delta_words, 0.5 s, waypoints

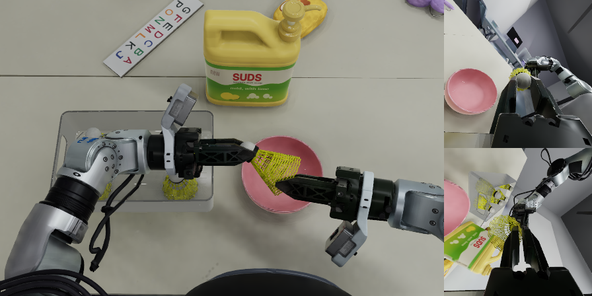R 82 560 182, -96 19 23, -28 -85 -46, 4. L 33 558 225, 100 -7 -3, -7 -79 -61, 20. Camera 742, 0 92 38, 100 0 0

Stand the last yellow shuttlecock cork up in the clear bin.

R right 0 tipaway 0 open 18 L right 0 close 7
